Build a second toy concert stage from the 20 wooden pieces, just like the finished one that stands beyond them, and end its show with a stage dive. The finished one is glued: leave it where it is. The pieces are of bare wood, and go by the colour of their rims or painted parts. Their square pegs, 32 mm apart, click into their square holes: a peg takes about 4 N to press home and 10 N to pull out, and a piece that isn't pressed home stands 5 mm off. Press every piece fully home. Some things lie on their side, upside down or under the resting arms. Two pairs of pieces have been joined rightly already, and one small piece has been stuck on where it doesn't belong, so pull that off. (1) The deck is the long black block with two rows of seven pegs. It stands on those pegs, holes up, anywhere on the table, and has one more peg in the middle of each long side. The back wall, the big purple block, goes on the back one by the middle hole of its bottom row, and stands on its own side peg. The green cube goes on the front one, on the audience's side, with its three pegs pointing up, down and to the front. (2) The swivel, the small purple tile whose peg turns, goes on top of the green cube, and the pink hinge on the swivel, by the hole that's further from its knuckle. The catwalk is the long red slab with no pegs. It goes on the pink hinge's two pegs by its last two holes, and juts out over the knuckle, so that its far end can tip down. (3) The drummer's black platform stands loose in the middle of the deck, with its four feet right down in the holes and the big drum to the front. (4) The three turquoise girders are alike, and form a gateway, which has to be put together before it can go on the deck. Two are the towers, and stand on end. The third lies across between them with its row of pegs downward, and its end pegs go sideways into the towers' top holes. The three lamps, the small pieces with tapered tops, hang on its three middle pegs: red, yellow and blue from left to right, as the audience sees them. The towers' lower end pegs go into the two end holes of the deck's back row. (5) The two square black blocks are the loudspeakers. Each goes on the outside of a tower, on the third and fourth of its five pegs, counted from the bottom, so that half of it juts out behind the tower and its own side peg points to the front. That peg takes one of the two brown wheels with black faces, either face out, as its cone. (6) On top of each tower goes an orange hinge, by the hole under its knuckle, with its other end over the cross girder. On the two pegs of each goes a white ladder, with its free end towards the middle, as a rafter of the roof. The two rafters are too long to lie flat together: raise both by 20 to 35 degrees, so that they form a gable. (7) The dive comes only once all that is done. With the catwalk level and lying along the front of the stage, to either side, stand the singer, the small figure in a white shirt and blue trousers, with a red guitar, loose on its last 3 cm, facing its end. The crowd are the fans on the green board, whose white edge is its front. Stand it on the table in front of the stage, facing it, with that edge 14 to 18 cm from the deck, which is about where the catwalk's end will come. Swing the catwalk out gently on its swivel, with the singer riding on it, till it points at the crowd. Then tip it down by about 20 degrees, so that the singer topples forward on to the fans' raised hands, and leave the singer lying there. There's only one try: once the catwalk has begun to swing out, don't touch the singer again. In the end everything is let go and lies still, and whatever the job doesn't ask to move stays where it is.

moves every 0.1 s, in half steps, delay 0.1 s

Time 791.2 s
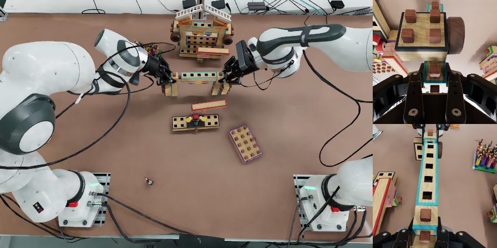C571 R530726385425565494492500600032e638610317 L480721382566576501492505600032e403599294

R518506500 L496504504
R518506500 L498504504
R518506500 L500504502
R518506500 L500504502
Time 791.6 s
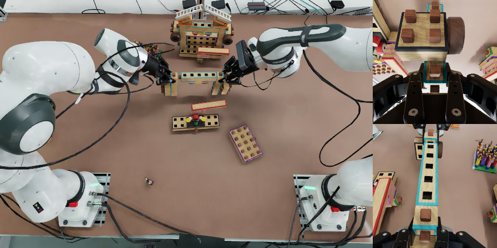C571 R530726385425565494492500600032e638610317 L480721382565576501493505600032e403599294

R518506500
R518506500
R518506500
R518506500
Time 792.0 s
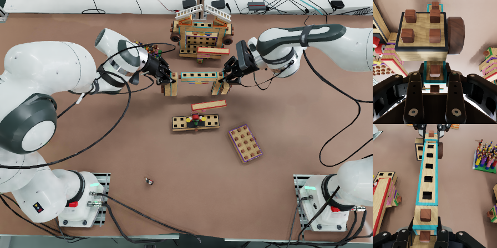C571 R530726385425565494492500600032e638610317 L480722382565576501493505600032e404599294

R518506500
R518506500
R518506500 L506498498
R518506500 L510498498498502500490
R518506500 L510498498
R518506500 L510500498
R518506500 L508502500
